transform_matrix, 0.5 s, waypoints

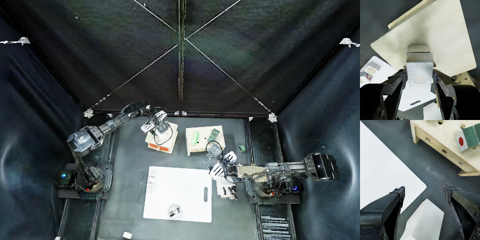R 72 -169 206, 38 37 -85, 70 -71 0, 56. L 252 114 152, -24 -24 -94, 71 -71 0, 36. Camera -206 -7 1256, 44 1 -90, 2 -100 1
right matrix: 0.608 0.700 0.375 0.072 0.594 -0.714 0.370 -0.169 0.527 -0.002 -0.850 0.206; gripper: 0.056
left matrix: 0.666 0.706 -0.241 0.252 0.662 -0.708 -0.244 0.114 -0.343 0.003 -0.939 0.152; gripper: 0.036

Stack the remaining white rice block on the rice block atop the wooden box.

right matrix: 0.607 0.700 0.375 0.072 0.594 -0.714 0.371 -0.169 0.527 -0.003 -0.850 0.206; gripper: 0.057
left matrix: 0.663 0.706 -0.250 0.249 0.668 -0.708 -0.229 0.117 -0.339 -0.015 -0.941 0.147; gripper: 0.057
